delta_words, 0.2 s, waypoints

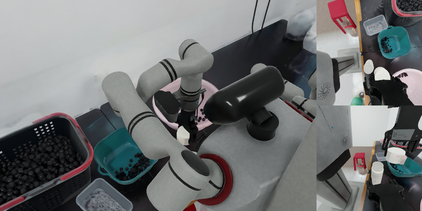R 159 935 636, -59 54 -60, -71 0 71, 62. L 90 839 643, 1 100 0, -48 0 88, 57. Camera 1074, 0 74 67, 100 0 0

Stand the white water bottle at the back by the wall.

R left 15 down 13 near 12 tipaway 0 open 1 L right 1 away 1 tipaway 0 close 15
